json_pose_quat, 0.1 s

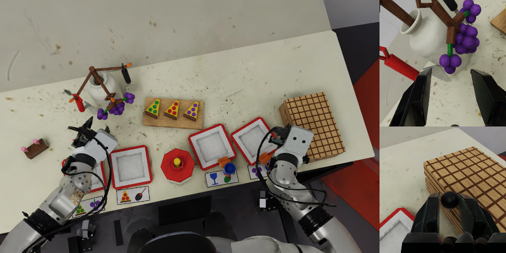R 260 -325 89, 77 -48 -42, -52 -85 1, 18. L 356 140 110, 86 -30 -40, -50 -61 -61, 40. Camera 68 -26 935, 28 -6 -96, -20 -98 0
{"right": {"position": [0.260, -0.325, 0.089], "rotation": [0.149, 0.812, -0.229, 0.516], "gripper": 0.018}, "left": {"position": [0.356, 0.140, 0.110], "rotation": [0.109, -0.722, 0.425, -0.535], "gripper": 0.040}}

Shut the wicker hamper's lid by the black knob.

{"right": {"position": [0.259, -0.320, 0.081], "rotation": [0.148, 0.813, -0.231, 0.514], "gripper": 0.015}, "left": {"gripper": 0.042}}
